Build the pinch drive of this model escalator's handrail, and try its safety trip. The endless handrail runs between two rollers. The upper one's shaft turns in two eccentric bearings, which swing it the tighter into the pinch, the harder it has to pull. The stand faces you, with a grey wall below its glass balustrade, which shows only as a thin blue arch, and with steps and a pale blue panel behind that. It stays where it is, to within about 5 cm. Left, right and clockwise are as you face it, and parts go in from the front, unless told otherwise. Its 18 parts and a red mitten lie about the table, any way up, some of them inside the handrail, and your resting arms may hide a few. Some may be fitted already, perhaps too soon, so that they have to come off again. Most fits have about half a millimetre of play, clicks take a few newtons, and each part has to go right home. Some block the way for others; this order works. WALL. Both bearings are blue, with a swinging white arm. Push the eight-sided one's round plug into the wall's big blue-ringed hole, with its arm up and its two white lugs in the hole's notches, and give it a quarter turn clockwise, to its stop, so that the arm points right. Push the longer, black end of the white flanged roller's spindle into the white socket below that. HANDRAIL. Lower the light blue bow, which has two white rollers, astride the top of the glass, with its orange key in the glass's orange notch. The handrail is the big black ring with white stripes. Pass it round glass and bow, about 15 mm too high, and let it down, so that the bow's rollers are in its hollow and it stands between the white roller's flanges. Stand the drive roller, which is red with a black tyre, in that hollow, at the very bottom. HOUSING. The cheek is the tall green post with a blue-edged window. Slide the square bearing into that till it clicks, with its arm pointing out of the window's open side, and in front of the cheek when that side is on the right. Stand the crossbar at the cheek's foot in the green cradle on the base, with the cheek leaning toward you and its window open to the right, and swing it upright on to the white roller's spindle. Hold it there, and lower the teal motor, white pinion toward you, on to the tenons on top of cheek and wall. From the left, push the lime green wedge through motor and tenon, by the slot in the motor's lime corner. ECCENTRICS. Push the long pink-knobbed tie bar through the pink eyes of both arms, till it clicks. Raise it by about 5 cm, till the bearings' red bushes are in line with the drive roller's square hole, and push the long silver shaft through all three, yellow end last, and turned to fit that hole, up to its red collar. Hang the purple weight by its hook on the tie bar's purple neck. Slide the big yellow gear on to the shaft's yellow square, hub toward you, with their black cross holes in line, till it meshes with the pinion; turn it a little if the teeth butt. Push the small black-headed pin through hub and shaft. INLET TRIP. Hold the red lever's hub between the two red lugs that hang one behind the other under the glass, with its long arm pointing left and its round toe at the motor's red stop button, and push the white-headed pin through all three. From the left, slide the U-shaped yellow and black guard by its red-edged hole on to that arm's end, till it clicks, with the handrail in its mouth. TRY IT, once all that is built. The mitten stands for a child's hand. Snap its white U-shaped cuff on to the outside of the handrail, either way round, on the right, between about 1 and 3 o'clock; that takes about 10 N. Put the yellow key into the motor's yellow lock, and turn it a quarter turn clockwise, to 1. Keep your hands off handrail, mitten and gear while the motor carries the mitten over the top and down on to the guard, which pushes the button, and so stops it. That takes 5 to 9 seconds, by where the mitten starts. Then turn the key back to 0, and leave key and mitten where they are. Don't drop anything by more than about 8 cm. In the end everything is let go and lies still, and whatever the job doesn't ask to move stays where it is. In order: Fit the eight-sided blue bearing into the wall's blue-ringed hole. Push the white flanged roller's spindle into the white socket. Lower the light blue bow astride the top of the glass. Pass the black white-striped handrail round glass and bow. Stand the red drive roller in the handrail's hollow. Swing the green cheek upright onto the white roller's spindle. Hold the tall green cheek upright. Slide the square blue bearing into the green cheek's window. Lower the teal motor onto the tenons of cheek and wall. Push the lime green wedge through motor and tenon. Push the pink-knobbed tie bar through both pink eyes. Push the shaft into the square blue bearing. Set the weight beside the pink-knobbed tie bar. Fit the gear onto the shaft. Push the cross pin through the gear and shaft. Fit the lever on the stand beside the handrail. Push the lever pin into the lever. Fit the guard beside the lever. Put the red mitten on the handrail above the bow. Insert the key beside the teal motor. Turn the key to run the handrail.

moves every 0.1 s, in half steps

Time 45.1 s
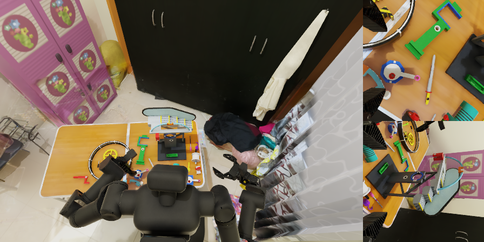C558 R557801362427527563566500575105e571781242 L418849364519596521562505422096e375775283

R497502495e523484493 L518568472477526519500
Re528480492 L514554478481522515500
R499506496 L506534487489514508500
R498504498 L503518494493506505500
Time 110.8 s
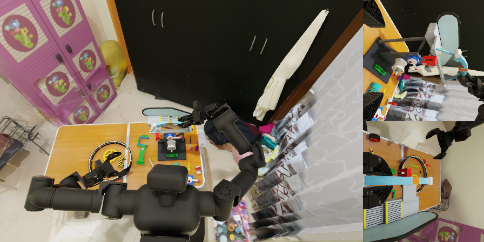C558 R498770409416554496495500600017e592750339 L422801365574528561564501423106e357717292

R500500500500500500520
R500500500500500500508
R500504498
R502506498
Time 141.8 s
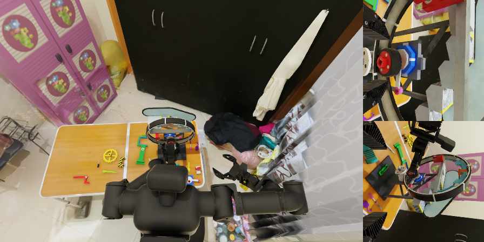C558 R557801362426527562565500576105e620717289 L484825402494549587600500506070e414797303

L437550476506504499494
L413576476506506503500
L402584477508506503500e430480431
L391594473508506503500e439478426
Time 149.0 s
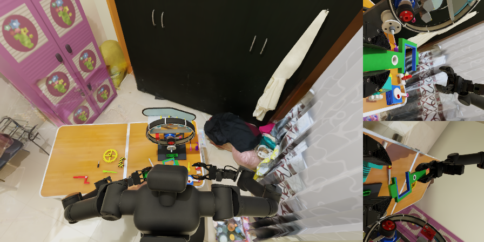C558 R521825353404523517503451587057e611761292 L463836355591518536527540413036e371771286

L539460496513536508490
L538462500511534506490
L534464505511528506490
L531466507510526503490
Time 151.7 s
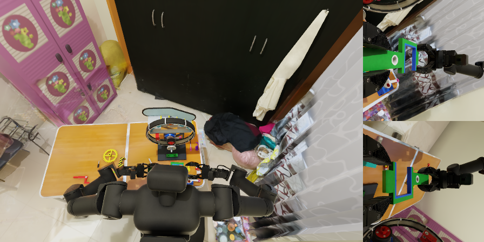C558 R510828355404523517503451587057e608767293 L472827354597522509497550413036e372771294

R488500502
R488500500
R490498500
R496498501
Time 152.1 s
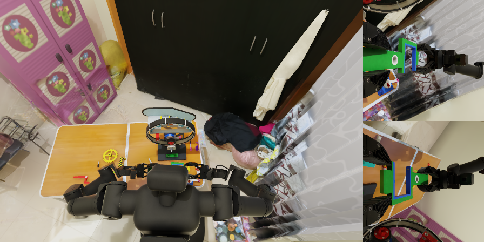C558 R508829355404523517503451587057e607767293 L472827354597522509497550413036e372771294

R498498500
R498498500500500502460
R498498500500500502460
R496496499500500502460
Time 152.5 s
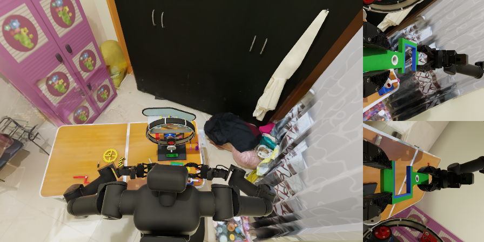C558 R508829356404523517504451587043e607768293 L472828354597523509497550413036e372771294

R496496497500500502460
R496496497500500502460
R496496497500500502460
R496496497
R496496497
R496496497
R496496497
R496496497
R496496497
R496496497
R496496497
R496496497
R496496497
R496496497
R496496497
R496496497
R496496497 L500500500500500500524
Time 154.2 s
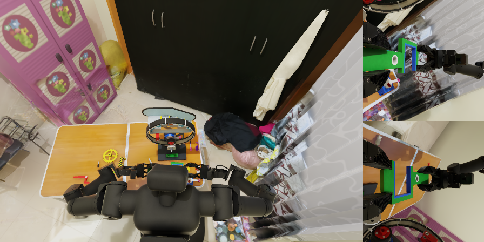C558 R508829356404523517504451587043e607768293 L472827354597522509497550413036e372771294

R496496497 L500500502500500500524
R496498497 L500502500500500500521
L498506500500500502509
L496508499
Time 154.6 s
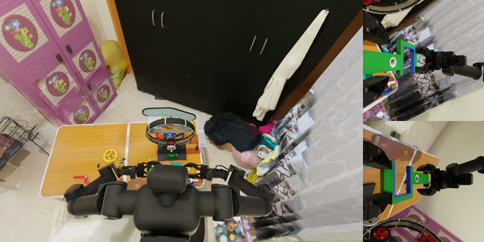C558 R507828355404522517504451587043e607768293 L473826354597521509497550414058e372771294

L496508499
L496508499
L496506499
hold
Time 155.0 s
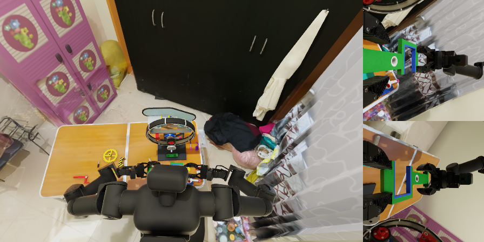C558 R507828355404522517504451587043e607768293 L472827354597522509497550413058e372771294

hold
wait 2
L494498499
L488498498
L470492497
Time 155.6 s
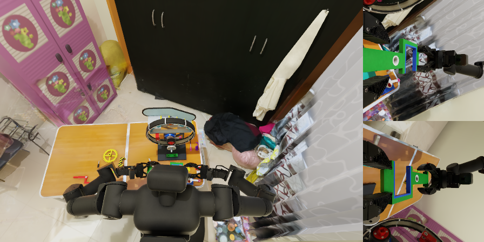C558 R508828355404522517504451587043e607768293 L470827354597522509497550413058e371770294

L454488495
L444488495
L444488495
R500494502503498496490 L443482503492490499540
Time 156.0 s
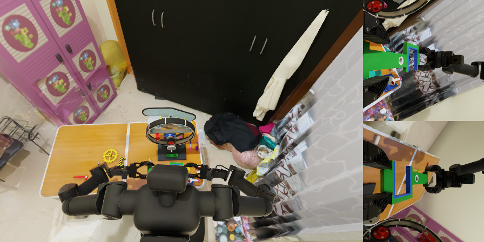C558 R507828355404522517504451587043e607768293 L461824353597522509497550413058e368766294

R498488502503496494490 L442476509486480496540
R493468505510492487490 L440466511479472493537
R490454511515490480490 L437460515473464492519
R486438514520488473490 L429456515469460493508
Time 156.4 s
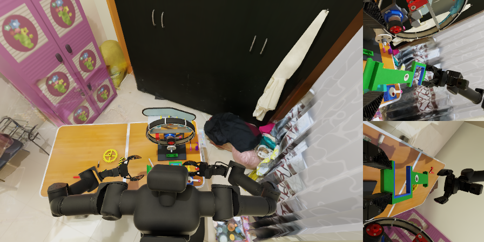C558 R506823357407533514493445583043e611761294 L445816359593520531523534409105e361749292

R484434514523486469490 L425452513467458491500
R480432513523482469490 L425454513465458491500
R479436515525482467490 L430456509465458491500
R479438519525484467490 L438462509471464491500
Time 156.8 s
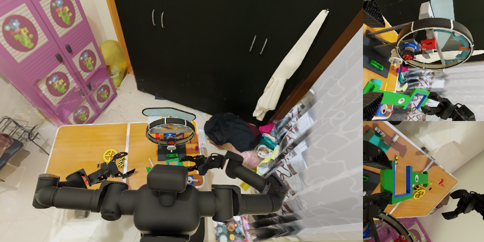C558 R503811359416553510469438572043e615752298 L429805364581524554553511416106e357725297

R479442517525484467490 L447468504475470492500
R479448519527482468490 L465480503483480495500e511446534
R477452519527482468490 L484490500490490498500e508468526
R477458521525484469490 L496498497494496499500
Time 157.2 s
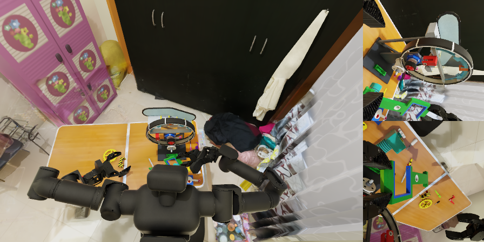C558 R500803363431572511445438556043e612753304 L422802365574528561563501423106e359715302

R477462519525484469490e466542549
R477472519525484467490e457544556
R473474518525484469490
R475482516525484469490
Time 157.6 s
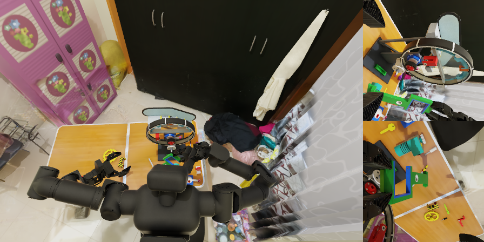C558 R497799366447583517427445540043e605760315 L422802365574529561564501423106e359714302

R475488516523482469490
R475496516523482467490
R477500519523484467490
R477508515523484467490
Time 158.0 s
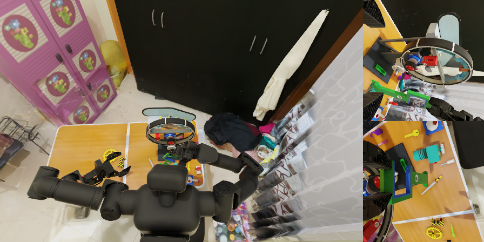C558 R492799370469591528409463520043e592764330 L422802365574528561564500423106e359714302

R479514517523482467490
R481520515521482467490
R481524517523484467490
R481528515521486469490e452474549
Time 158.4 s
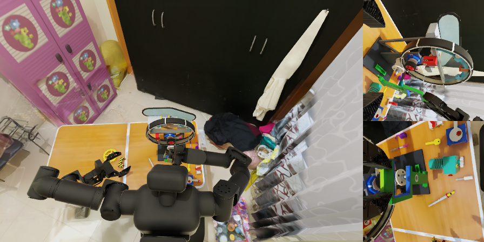C558 R489803373487591540401484504043e581764339 L422802365574528561564500423106e359714302

R484530512519486470490e456468548
R493528521516490476490
R493532521511492481490
R497532534508496489490
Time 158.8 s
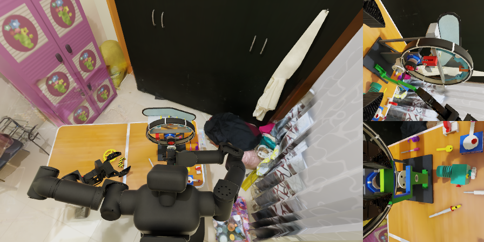C558 R486810377497587548400499496043e574760345 L422802365574528561564500423106e359714302

R498534540e495474517
R502526539e500470516
R507518531
R503510519
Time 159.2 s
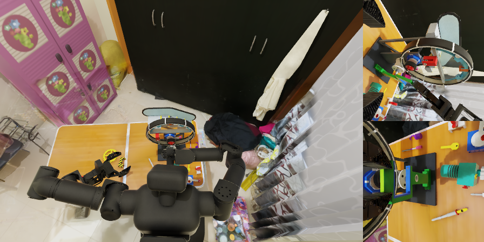C558 R486815383497587549400499496043e573757348 L422802365574528561564500423106e359714302

R502506510
R499500506e499486508
R501500504e499486508
R501498504
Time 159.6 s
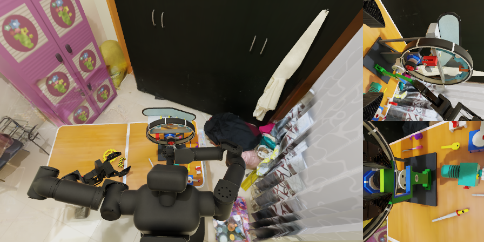C558 R486815384498587549400500496043e573756348 L422802365574528561564500423106e359714302

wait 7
R498500500
R496500497
R496504497
R498510498e497488508
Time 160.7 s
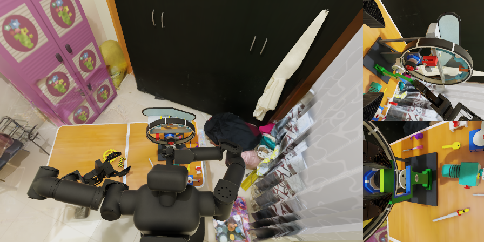C558 R485815384498587549400499496043e573755349 L422802365574528561564500423106e359714302

R498508498e497486508
hold
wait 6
R500504500
R500508498
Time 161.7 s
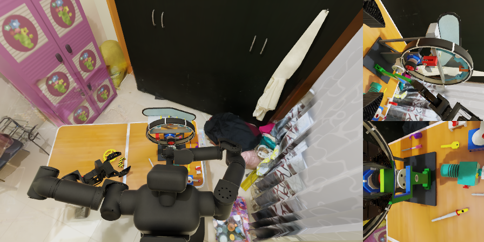C558 R485816384498587549400500496043e573754350 L422802365574528561564500423106e359714302

R500512500
R500514500
R502514500e497488506
R502518500e497486508
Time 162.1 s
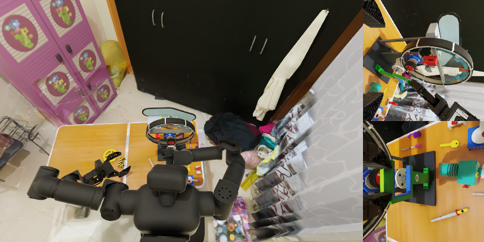C558 R485819384497587549400499496043e572753350 L422802365574528561564500423106e359714302

R502516500
R502508500
R502506500
R502506500
R502506500
R502506500
R502506500
R502506500
R502506500
R502506500
R502506500
R502506500
R502506500
R502506500
R502506500
R502506502496500499490
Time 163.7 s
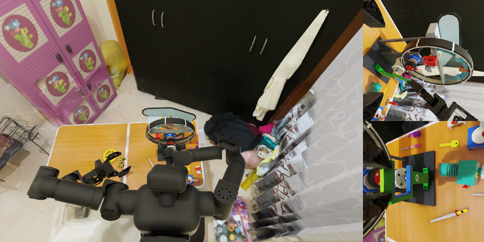C558 R485819384497587549400499496043e572753350 L422802365574528561564500423106e359714302

R501504504
R503504507
R501504508496500499490
R502502510
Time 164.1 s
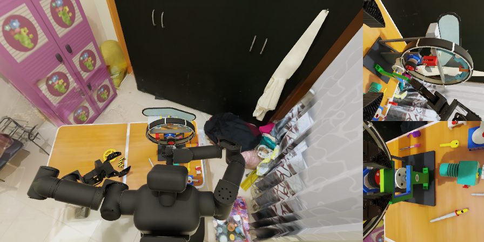C558 R485819385497588548400499496043e572752351 L422802365574528561564500423106e359714302

R502502510496500499490e499482508
R502502510494500499490e499480508
R500502510
R500502512494500499490
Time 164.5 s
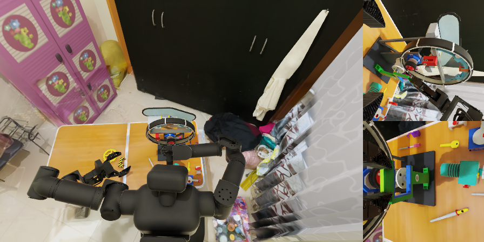C558 R485818387498590545400500496043e571748352 L422802365574528561564500423106e359714302

R502502516492500501490
R501502520492500501490
R501502522490500500490
R500502524488500498490
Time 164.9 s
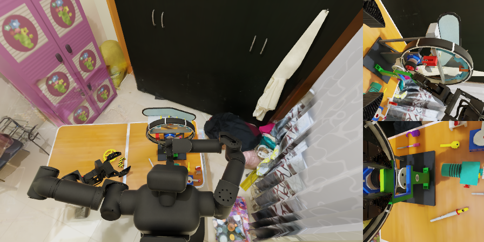C558 R485818391497592539400499495043e571746353 L422802365574528561564500423106e359714302

R501502522490500498490
R500502512494500499490
R502504512494500499490
R502504514494500499490
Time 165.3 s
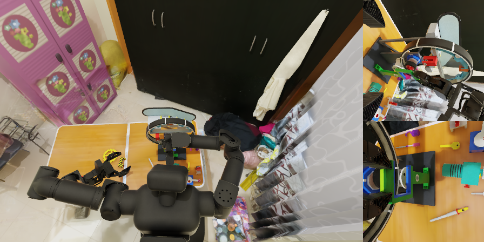C558 R485817394498594534400499495043e569744355 L422802365574528561564500423106e359714302

R502504512494502499490
R500504510494502499490
R502504510
R502504510494500499490
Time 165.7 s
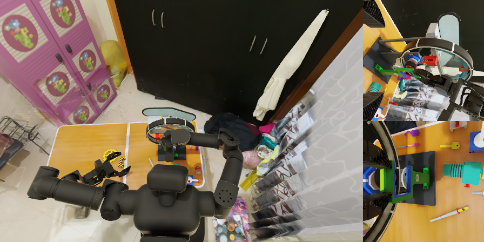C558 R484817396498595530400499496043e567743355 L422802365574528561564500423106e359714302

R502504510494500501490
R501504506
R502504502
R500504500
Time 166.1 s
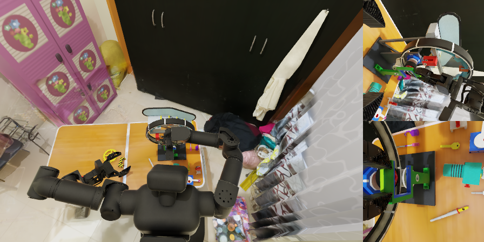C558 R485817398498596529400499496043e567742356 L422802365574528561564500423106e359715302

R500504500
R500504500
R500504500
R500504500
R500504500
R500504500
R500504500
R500504500
R500504500
R500504500
R500504500
R500504500 L508506503500498500460
R500504498 L516512504500498500460
R500504498 L541532510502496498460
